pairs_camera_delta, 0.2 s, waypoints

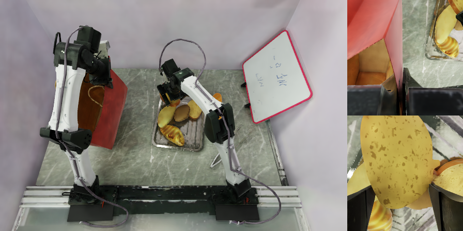R 1 -77 1062, -19 17 97, 87 -43 25, 71. L -249 -120 821, 12 6 99, 99 -9 -11, 3. Camera 971, 3 -51 -86

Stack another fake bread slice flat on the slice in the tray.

R: position x=-8 y=-16 z=+2 rotation rx=+2.8 ry=-1.3 rz=+0.9 grip=-5 | L: position x=+0 y=+0 z=+0 grip=-3
